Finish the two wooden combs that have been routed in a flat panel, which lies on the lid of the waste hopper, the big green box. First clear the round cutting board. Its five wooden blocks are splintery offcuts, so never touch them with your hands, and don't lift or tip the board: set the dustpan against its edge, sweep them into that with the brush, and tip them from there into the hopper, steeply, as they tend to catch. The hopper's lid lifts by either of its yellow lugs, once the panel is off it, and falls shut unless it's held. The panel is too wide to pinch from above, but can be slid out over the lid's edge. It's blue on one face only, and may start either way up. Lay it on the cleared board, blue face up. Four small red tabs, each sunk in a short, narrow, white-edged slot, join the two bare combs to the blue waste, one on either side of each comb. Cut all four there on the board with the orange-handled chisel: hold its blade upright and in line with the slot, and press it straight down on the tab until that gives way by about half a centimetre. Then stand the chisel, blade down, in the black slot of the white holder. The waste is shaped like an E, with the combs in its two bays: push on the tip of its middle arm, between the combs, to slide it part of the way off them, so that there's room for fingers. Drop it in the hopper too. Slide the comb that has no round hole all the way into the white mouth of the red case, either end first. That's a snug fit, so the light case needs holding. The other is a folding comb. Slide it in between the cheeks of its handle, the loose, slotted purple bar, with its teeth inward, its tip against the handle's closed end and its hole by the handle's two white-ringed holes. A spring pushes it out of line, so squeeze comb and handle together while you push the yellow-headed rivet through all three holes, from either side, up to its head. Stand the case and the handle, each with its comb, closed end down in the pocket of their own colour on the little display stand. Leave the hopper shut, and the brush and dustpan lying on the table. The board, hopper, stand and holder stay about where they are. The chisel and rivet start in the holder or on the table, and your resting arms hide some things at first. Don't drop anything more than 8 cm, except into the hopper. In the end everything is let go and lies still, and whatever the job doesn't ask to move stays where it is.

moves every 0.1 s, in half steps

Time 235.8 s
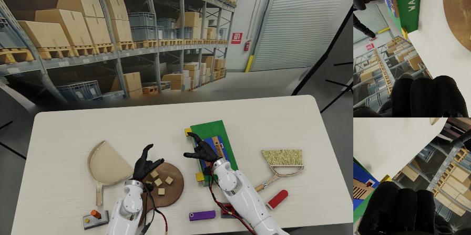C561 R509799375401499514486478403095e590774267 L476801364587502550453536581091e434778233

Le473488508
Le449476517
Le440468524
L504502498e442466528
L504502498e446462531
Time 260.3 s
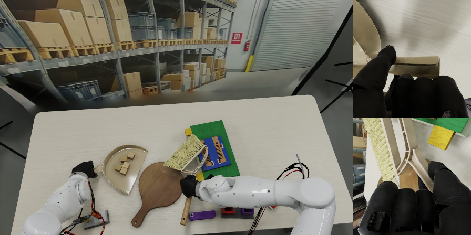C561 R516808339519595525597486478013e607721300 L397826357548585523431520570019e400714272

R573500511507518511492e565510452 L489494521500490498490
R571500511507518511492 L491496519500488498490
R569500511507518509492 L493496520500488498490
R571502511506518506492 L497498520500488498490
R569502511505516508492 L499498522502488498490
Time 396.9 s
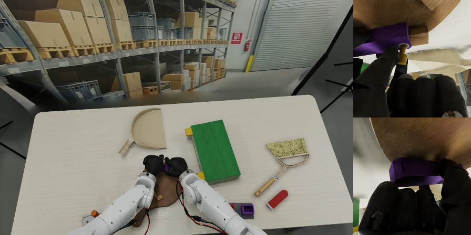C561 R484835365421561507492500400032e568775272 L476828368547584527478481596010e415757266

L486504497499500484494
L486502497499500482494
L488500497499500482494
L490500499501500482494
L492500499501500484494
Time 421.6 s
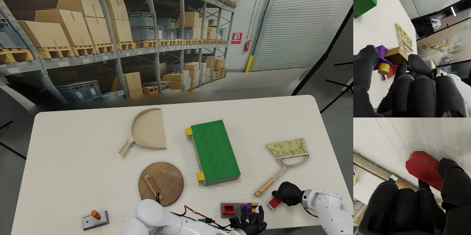C561 R620838332477596482562500421031e633742251 L577806311504550586600496497047e469751291

L475438480481500489500
L479452487485500491500
R500484500 L468468496483498491500
R500468500 L448478503475496488500
R494452506498498502490 L439490512475494490500
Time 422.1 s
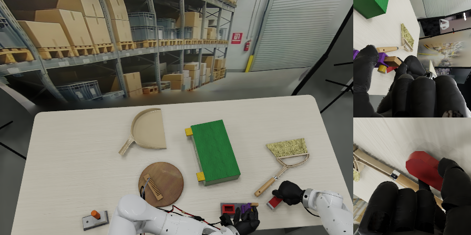C561 R619834332476595482562501421031e634740250 L567798310507565576599487501047e455748294

R481446511498498504490 L441504516476494494500
R471450520499498508490 L439512520478492497500
R465458520499496508490 L438512524480492497500e435500486
R458464525501498510490 L440512522480492497500e437498484
R456468527501498512490 L440516522480490499500
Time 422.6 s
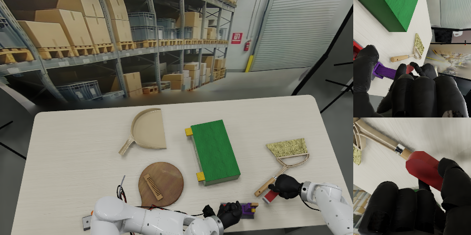C561 R610824336469593480563505423031e636736251 L551801315504578562598486511047e438746291

R454472527499496512490 L441516520480492499500
R452472529499496510490e495502522 L440514524480492497500
R452472531501500510490e497496520 L438512526480492497500
R454476525502498506490 L438512524482492497500
R452476523502500504490 L438514524482492499500
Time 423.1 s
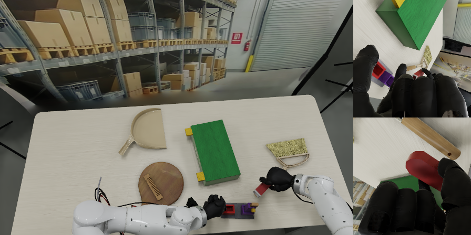C561 R599817342462590480564510423031e634738254 L535806321502589547597487521047e424742287

R446476523 L438516524480492499500
R447478521502504500490 L438514528480492499500
R446476523 L436516530482490499500
R445480516502504496490 L436516530482490499500
R445480518504508494490e502490506 L436518528480492499500
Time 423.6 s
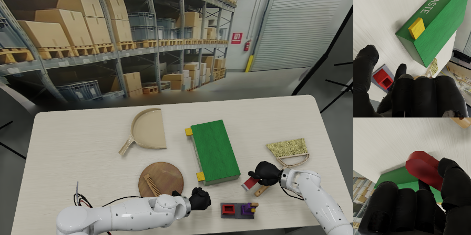C561 R585813347462591483560510420031e634739255 L519811326501596529595491529047e414738281

R443478516505508492490e502490506 L436516530482490499500
R447482513503508490490 L436516530482490499500e474494476
R443480512503510490490 L436516528480492499500e476496476
R439482512503510488490 L434518528480490497500
R437480514505510488490 L434518528480490497500
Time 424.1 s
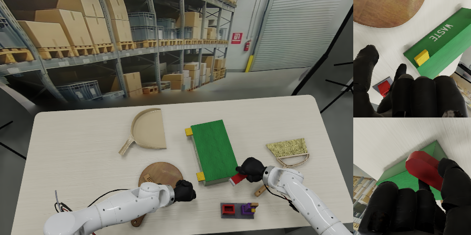C561 R572809351471595488552506415031e633740257 L503815331501599511593495537047e408735276

R437482514505510488490 L434520528480490499500
R437482510505510488490 L434518532482490501500
R437482512505510488490 L434516530482490499500
R437482512503510488490 L434516532482490499500
R435482514503510488490 L434518534484492499500
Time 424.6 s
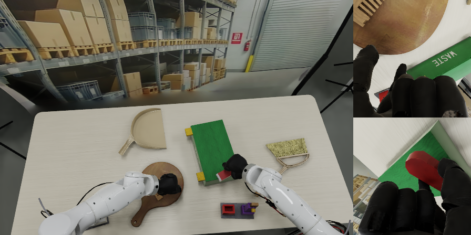C561 R560806354481598493544502410031e628747261 L489819336502600495590501544047e406734275

R435480516505510488490 L436518536486492497500
R435480514505510488490 L437518536486492497500
R435480512505510488490 L439518536488492497500
R435480514505510488490 L439518538490492497500
R439482512503508490490 L443520536492494497500
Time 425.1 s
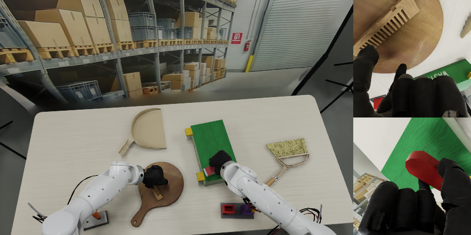C561 R544802357494600498533501406031e615757272 L472824345506598483587503549047e408734277

R449486511503508492490 L452516533494494498500
R461490509503508492490 L462512526496494498500
R476494506 L477508515
R480494505502502496490 L483508511498498500500
R484494507502504494490 L483508509496500498500
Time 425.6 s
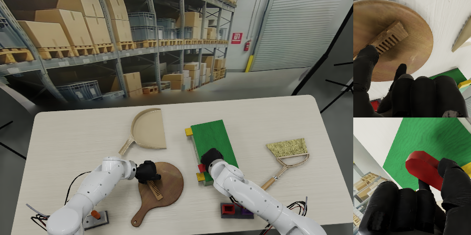C561 R537800359500600501528501404031e606760277 L465826350508598480586503551047e411735279

R480496505 L481508511
R484496505500502498490 L483508509498498500500
R488496503500504496490 L487506507
R488496503 L487506507498498500500
R488496503500502496490 L487508507
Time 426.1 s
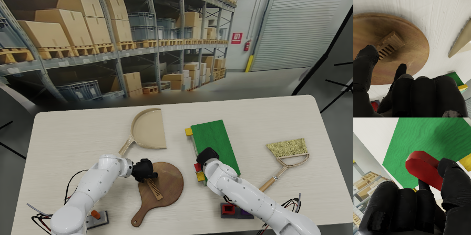C561 R533799360502600501526500403031e602761280 L461827353509597479585503552047e413736281

R490496505 L489508507496498498500
R492496503 L494506502
L496504500
hold
hold
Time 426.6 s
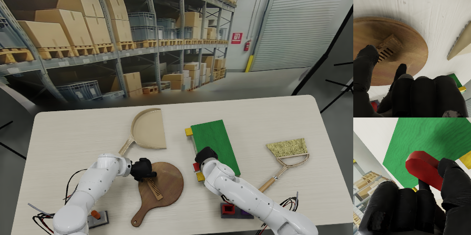C561 R532798360503600501526500403031e600761281 L460828353510597478585503552047e414736282

L500512500500500500484
L500522502500500500484
L500524502500500500494
L498514502
L498510502
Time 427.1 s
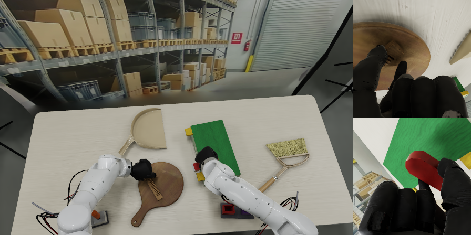C561 R532798360503600501526500403031e600761281 L460832354510597478585503552033e416738283

L500512502
L502516500
L500516500
L500516500
L500510500
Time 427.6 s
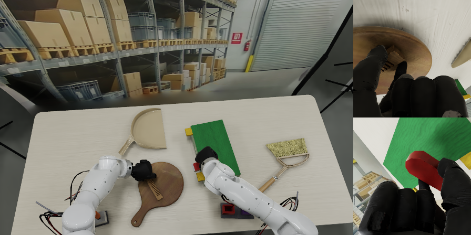C561 R532798360503600501526500403031e600761281 L460835354510597478585503552033e418740284

hold
hold
hold
L500502500500500502467
L500502500500500502467
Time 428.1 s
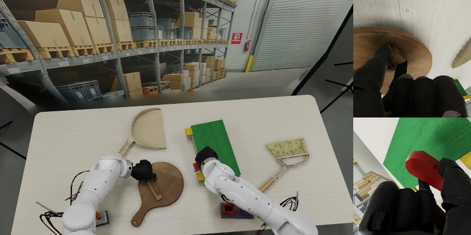C561 R532798360503600501526500403031e600761281 L460835354510597478585503552023e419740284

L500502500500500500480
L500500500500500500480
L500500500500500500480
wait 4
L500484498
L500466498
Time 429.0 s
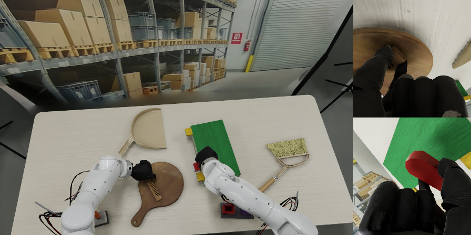C561 R532798360503600501526500403031e600761281 L459834353509597477585504552023e417739283

L507442511500490502490
L517428521500478506490
L524434524499472508490
L528448526501468510490
L529458520501466508490
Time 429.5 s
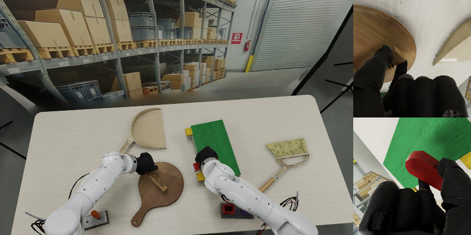C561 R532798360503600501526500403031e600761281 L462822358506597478568512572023e409734279

L527460514502466504490
L526462504502464500490
L528466496502464496490
L529472486504466494490
L527472482507466492490
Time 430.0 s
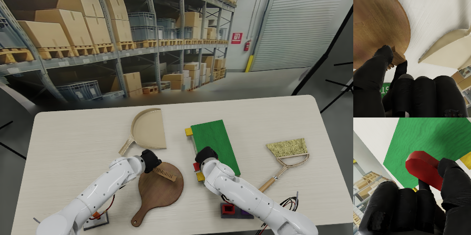C561 R532798360503600501526500403031e600761281 L467814358513598484539510591023e405733274

L527474480505464492490
L527474480505464492490
L529472480505466492490
L527474480505466492490
L533474482505468492490
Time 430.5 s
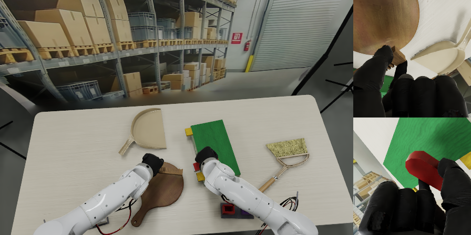C561 R532798360503600501526500403031e600761281 L472808354522597494506505600023e403735270

L537474482505470492490
L535480490504484496490
L528488498
L514494503
L508494503
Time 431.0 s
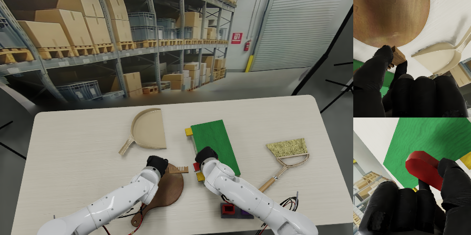C561 R532798360503600501526500403031e600761281 L478806352524597498496503600023e405737272

L502496502
L504496502
L502496504
L502496504
L502496502
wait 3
R494500498502504500490
R488500497504504500490
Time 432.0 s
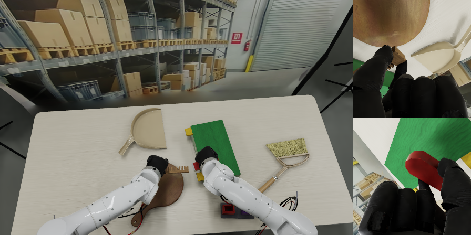C561 R532798361503600502524501403031e600761281 L478805352524597498496503600023e405737272

R480502495504502502490
R482502495502502502490
R484504495
R488504497
R492508497
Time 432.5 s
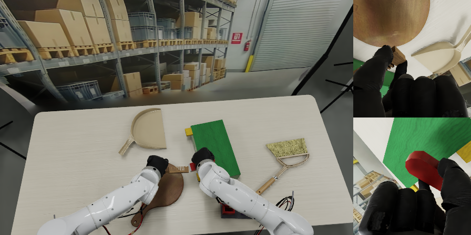C561 R528799360502600503523503403031e597762282 L478805352524597498496503600023e405737272

R496512498
R499510492
R499508486
R499510486497506508490
R501514488497510514490
